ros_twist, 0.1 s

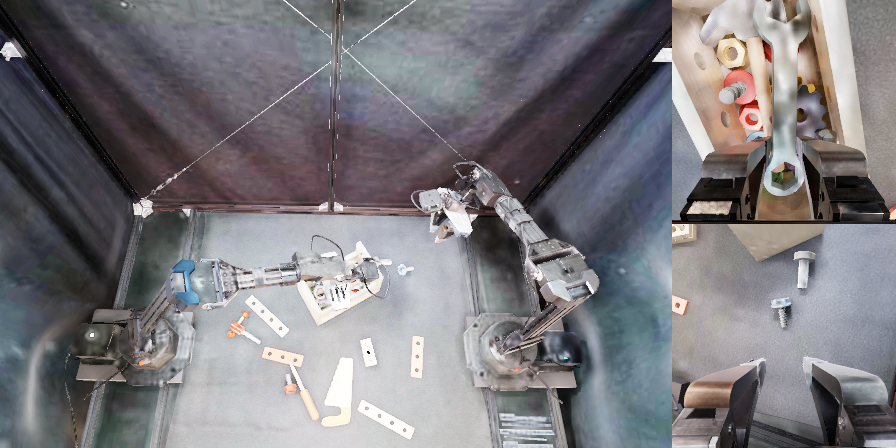R 287 -284 154, -29 36 -89, 95 20 -23, 30. L 154 1 56, 7 3 -100, -96 -26 -8, 18. Camera -229 14 1244, 44 -2 -90, 1 -100 3

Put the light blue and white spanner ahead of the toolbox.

right_twist: {linear: {x: 0.000, y: 0.000, z: 0.000}, angular: {x: 0.00, y: 0.00, z: 0.00}}
right_gripper: {position: 0.030}
left_twist: {linear: {x: 0.009, y: -0.011, z: 0.058}, angular: {x: 0.00, y: 0.00, z: 0.00}}
left_gripper: {position: 0.000}
